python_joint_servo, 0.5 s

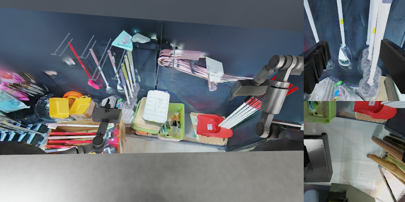R joints 119 -60 -70 -102 9 140 -8, 462 -536 1081, -4 -1 -100, 0 -100 1, 96. L joints 92 80 -44 -74 83 55 -102, 520 259 989, 97 -8 -23, -8 -100 -1, 52. Torso joints 289. Base. Camera 64 -2 1776, 50 -1 -87, -1 -100 0
right.servo_j([2.077, -1.052, -1.228, -1.773, 0.158, 2.444, -0.145])
right.gripper.move(0.096)
left.servo_j([1.598, 1.389, -0.774, -1.289, 1.454, 0.966, -1.785])
left.gripper.move(0.052)
torso.move(0.289)
base.move(0.000, 0.000, 0.000)

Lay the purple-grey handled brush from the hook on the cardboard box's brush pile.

right.gripper.move(0.095)
left.servo_j([1.389, 1.528, -0.746, -0.945, 1.238, 0.895, -1.755])
left.gripper.move(0.050)
